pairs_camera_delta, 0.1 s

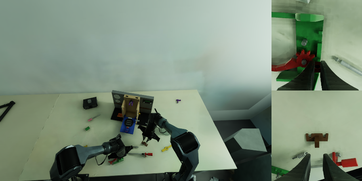R 73 346 847, -21 83 53, 82 44 -37, 18. L -96 441 817, 0 66 75, 92 -29 25, 11. Camera 936, 1 -66 -75

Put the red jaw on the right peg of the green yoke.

R: position x=+0 y=+0 z=+0 rotation rx=-0.1 ry=+0.0 rz=-0.1 grip=+1 | L: position x=+0 y=+2 z=+3 rotation rx=-0.2 ry=-0.1 rz=+0.1 grip=-11
